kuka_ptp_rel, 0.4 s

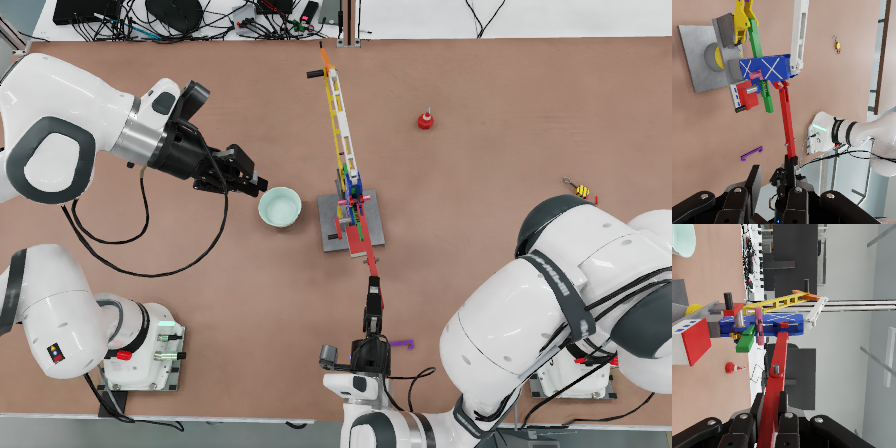R joints 70 33 49 -118 -78 57 62, 70 -45 265, 100 -7 -4, 4 1 100, 17. L joints -58 -54 9 -155 -33 130 -33, 196 168 443, -7 -71 -70, 1 -70 71, 25. Camera -124 9 1060, 38 3 -93, 2 -100 -3

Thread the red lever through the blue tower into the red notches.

R: PTP_REL {A1 0.94, A2 -0.60, A3 -1.08, A4 0.07, A5 0.59, A6 0.54, A7 -0.12}
R: GRIP(0.0)
L: GRIP(25.3)
